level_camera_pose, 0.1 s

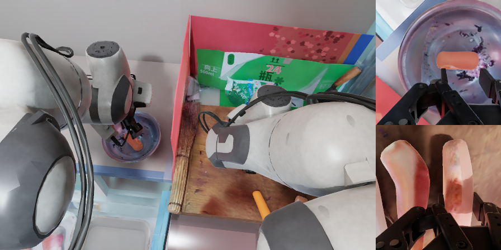R 177 824 368, 0 100 0, -12 0 -99, 39. L -182 787 460, -1 100 -1, -67 0 74, 47. Camera 882, 0 85 52, 100 0 0
R544706342500600500488500401039 L455697365499600499433500574047

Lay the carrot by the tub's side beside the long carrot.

R545707345501600499486500401000
